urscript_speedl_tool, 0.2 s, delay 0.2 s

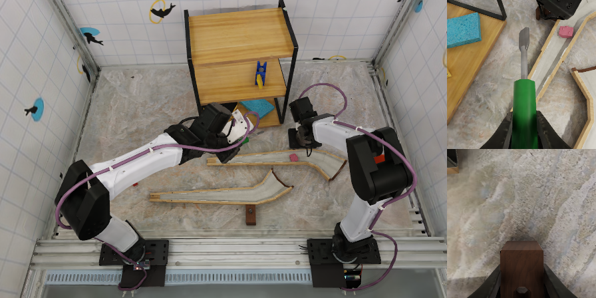R 231 920 542, 7 93 37, 100 -8 1, 30. L 10 783 460, 52 75 40, 51 9 -85, 18. Camera 951, -3 87 49, 100 4 0

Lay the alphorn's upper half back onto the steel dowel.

speedl(in_tool([0.000, 0.000, 0.000, 0.00, 0.00, 0.00]), a=5) # right
rq_move(212) # right
speedl(in_tool([0.011, -0.023, -0.020, 0.45, 0.20, -0.41]), a=5) # left
rq_move(244) # left
